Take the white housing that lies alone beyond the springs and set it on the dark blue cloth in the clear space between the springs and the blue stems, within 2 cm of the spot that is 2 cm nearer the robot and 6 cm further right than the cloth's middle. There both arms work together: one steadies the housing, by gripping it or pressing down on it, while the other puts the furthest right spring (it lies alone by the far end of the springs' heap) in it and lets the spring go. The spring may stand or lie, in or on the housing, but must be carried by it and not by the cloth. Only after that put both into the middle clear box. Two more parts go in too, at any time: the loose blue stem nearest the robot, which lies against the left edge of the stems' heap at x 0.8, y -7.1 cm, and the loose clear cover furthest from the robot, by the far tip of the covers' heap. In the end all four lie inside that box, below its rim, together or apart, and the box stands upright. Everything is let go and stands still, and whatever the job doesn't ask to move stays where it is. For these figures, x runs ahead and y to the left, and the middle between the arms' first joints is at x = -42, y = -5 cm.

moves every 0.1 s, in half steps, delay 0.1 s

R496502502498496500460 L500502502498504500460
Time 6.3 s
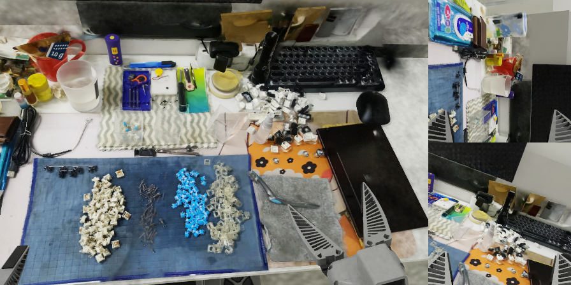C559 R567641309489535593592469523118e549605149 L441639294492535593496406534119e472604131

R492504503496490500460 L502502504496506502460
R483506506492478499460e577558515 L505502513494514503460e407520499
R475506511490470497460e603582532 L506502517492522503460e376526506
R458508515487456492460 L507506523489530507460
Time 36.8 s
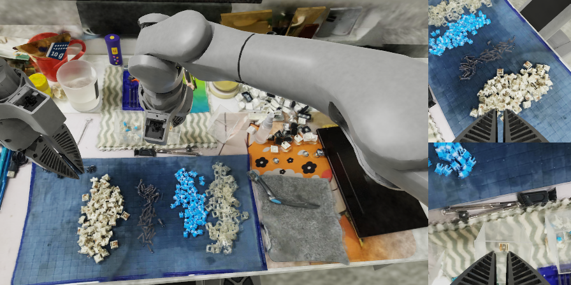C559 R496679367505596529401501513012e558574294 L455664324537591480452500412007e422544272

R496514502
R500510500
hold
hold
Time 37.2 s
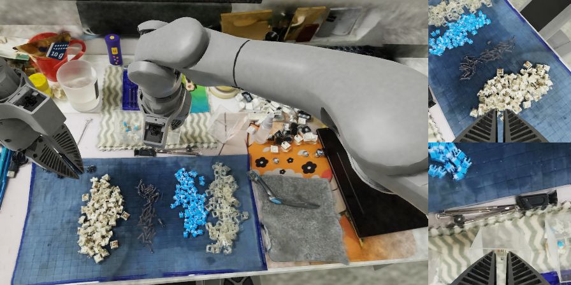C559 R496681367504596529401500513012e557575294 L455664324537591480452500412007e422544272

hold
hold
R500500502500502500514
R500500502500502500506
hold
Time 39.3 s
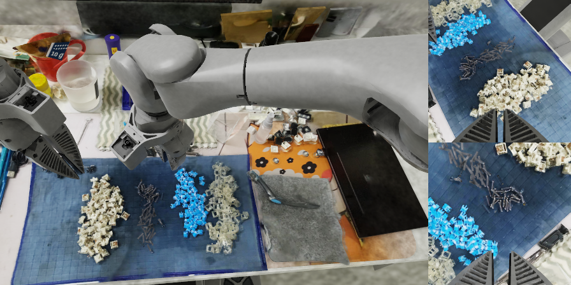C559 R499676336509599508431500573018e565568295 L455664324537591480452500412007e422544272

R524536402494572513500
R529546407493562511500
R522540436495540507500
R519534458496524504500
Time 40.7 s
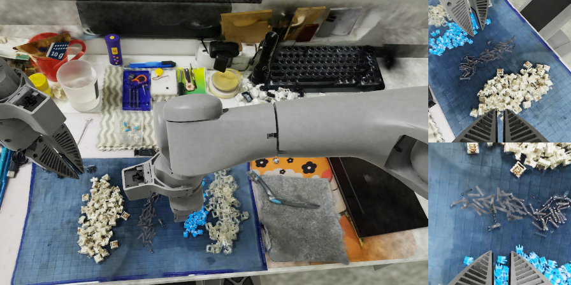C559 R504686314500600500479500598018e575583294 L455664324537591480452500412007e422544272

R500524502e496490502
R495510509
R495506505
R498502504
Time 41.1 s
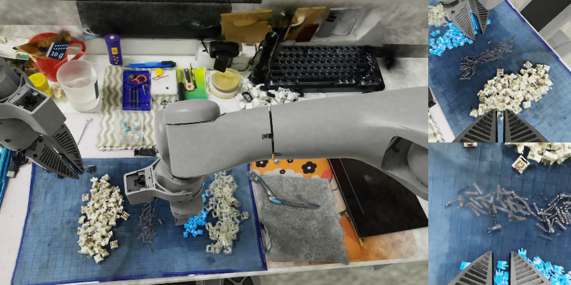C559 R504690314500600500479500598018e574583294 L455664324537591480452500412007e422544272

hold
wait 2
R498500502500500500495
R498500502500500500495
R500500500500500500495
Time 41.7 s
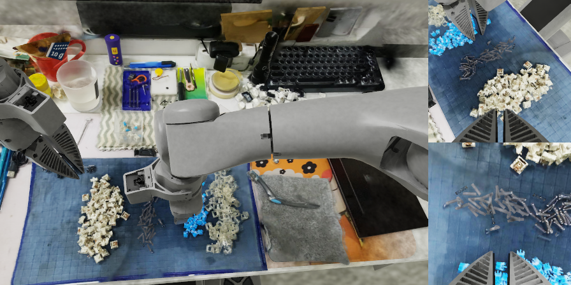C559 R504691315500600500479500598014e574583294 L455664324537591480452500412007e422544272

R500500500500500500495
R500500500500500500495
R500500500500500500495
R500500500500500500495
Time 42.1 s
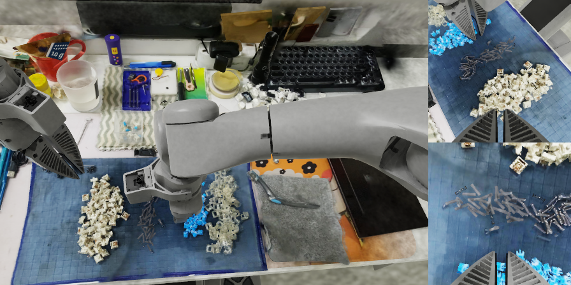C559 R504691315500600500479500598010e574583294 L455664324537591480452500412007e422544272

R500500500500500500495
R500492500500500500508
R500486500
R500470502
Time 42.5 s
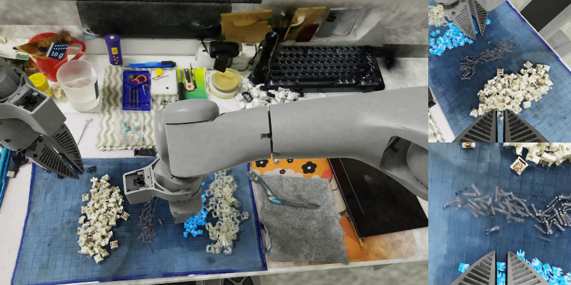C559 R504690315500600500479500598010e574582294 L455664324537591480452500412007e422544272

R502458504500498500500
R497448528502484496500e486424512
R492444547503472494500e474406513
R478436582507456493500
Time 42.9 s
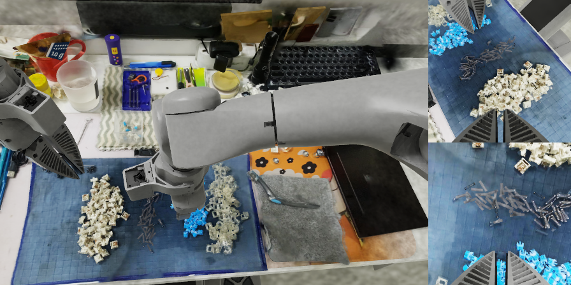C559 R505684316502600499472502596010e573574295 L455664324537591480452500412007e422544272

R476442598509446489500
R475456606512434487500
R473470612514428488500
R475484610513428489500
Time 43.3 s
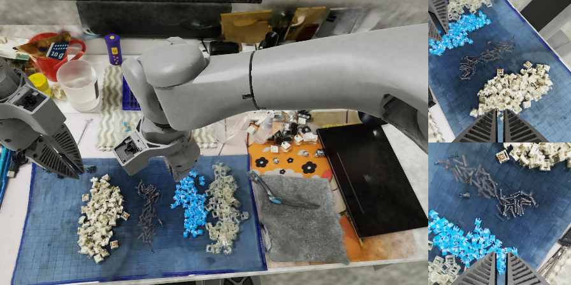C559 R501676335509599507437500577010e565562296 L455664324537591480452500412007e422544272

R477492608513428489500
R482498599513432491500
R483502589513436493500
R486510571511450495500
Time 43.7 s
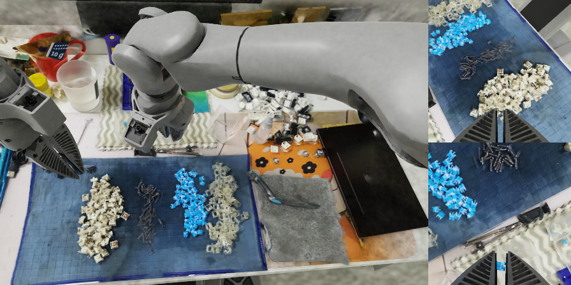C559 R498673357508597523407499538010e560563295 L455664324537591480452500412007e422544272

R489514555506460497500
R493524529504476498500
R497530512502490498500
R498532500
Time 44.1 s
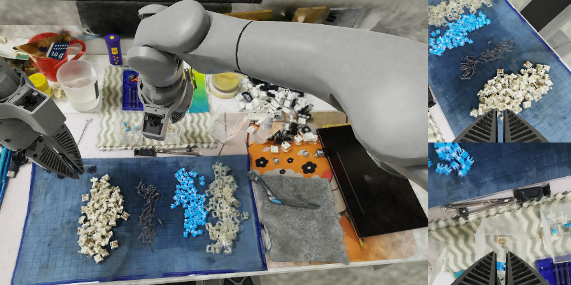C559 R496676367504596529401500515010e557568295 L455664324537591480452500412007e422544272

R498532498
R500526498
R500520500
R500510500
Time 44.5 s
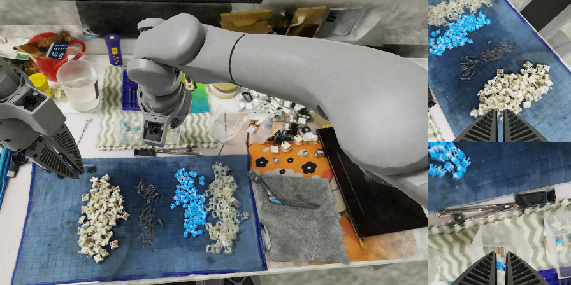C559 R496681367504596529401500514010e556571294 L455664324537591480452500412007e422544272

R500506500
hold
hold
R500502500500498500514
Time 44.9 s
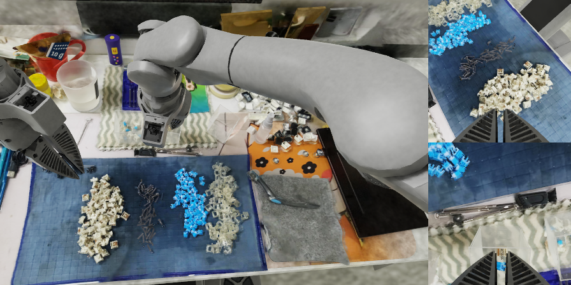C559 R496681367504596529401500514010e556572294 L455664324537591480452500412007e422544272

R500502500500498500507
hold
hold
hold
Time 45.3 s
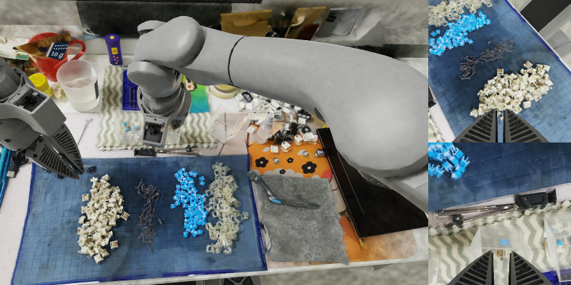C559 R495682367504596529401500514018e556572294 L455664324537591480452500412007e422544272

hold
R500488498
R500474496
R500442498
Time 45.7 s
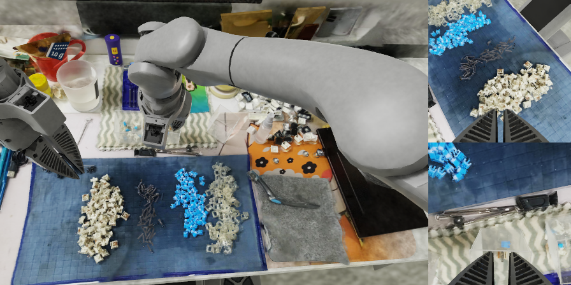C559 R496681366504596529401500513018e556571294 L455664324537591480452500412007e422544272

R498418498
R496414500
R498422500
R498442502
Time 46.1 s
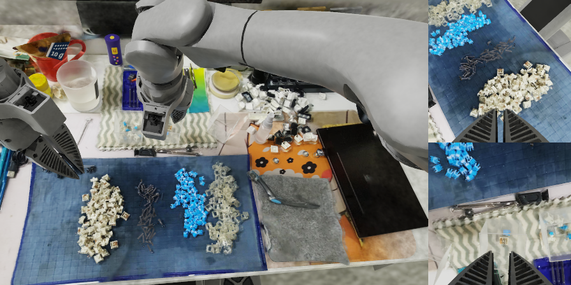C559 R496669365504596528401501513018e559562295 L455664324537591480452500412007e422544272

R498458504
R498476502
R496486500
R496490500
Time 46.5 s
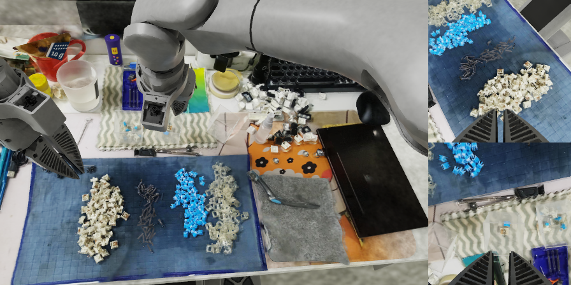C559 R496663365504596529401501513018e560558295 L455664324537591480452500412007e422544272

R496492502
R496492502
R496492500
R498494502
R498496502
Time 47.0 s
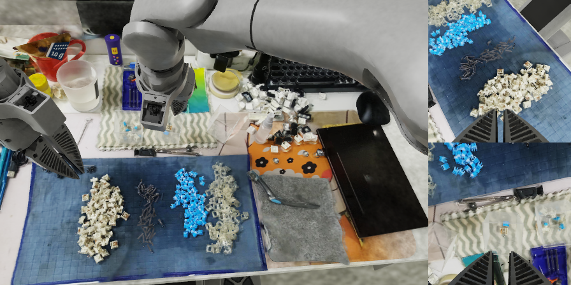C559 R496663365504596529401500513018e560558295 L455664324537591480452500412007e422544272

hold
hold
hold
hold
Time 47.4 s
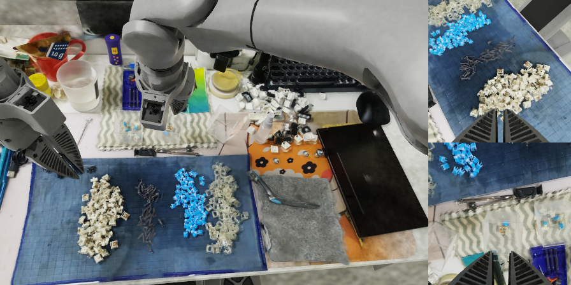C559 R496662365504596529401500513018e560558295 L455664324537591480452500412007e422544272

hold
hold
hold
hold
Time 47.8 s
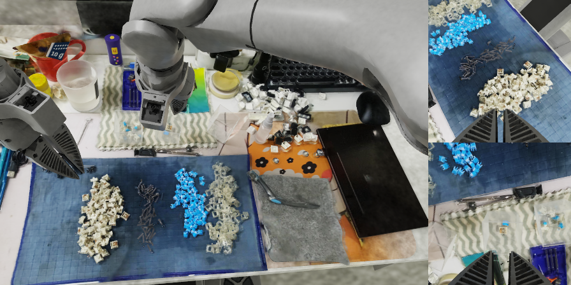C559 R496662365504596529401500513018e560558295 L455664324537591480452500412007e422544272

hold
hold
hold
hold
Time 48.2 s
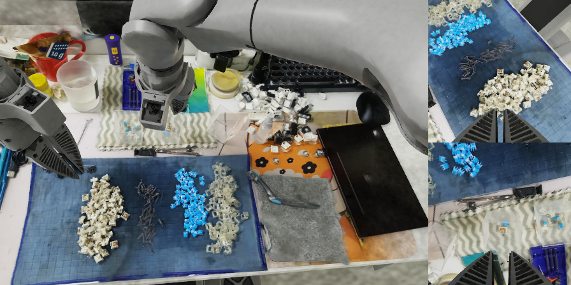C559 R496662365504596529401500513018e560558295 L455664324537591480452500412007e422544272

done
